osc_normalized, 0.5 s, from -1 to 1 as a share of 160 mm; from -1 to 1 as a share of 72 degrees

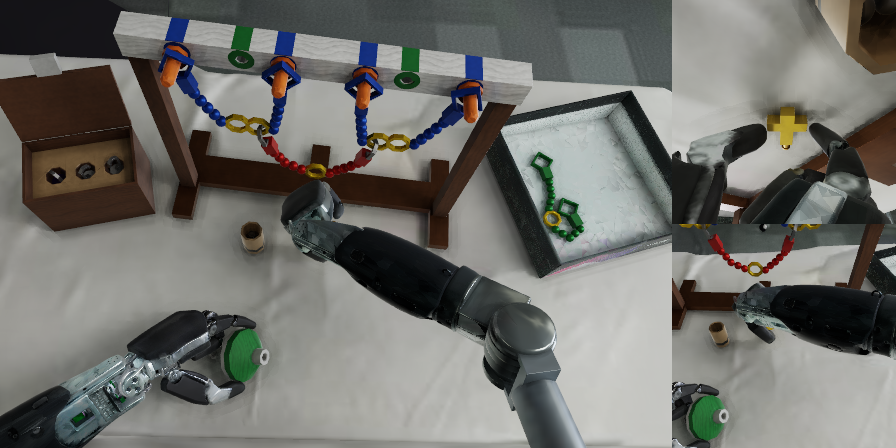R 473 -21 12, 17 -30 -94, 87 49 0, 37, tips 9 13 127, 9 79 144, -2 35 87, -18 32 83, -36 29 82. L 282 77 29, 1 -83 -55, 97 -14 21, 68, tips -7 -7 124, -8 86 144, 4 34 85, 21 31 80, 37 31 78. Camera 154 1 757, 40 -7 -91, -1 -100 7

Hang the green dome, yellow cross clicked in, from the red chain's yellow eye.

[0.008, 0.001, 0.000, 0.002, -0.005, -0.003, 0.32, 0.000, 0.000, 0.000, 0.000, 0.000, 0.000, 0.000, 0.000, 0.000, 0.000, 0.000, 0.000, 0.000, 0.000, 0.000, 0.003, -0.003, 0.007, -0.002, -0.002, 0.001, 0.06, 0.000, 0.000, 0.000, 0.000, 0.000, 0.000, 0.000, 0.000, 0.000, 0.000, 0.000, 0.000, 0.000, 0.000, 0.000]
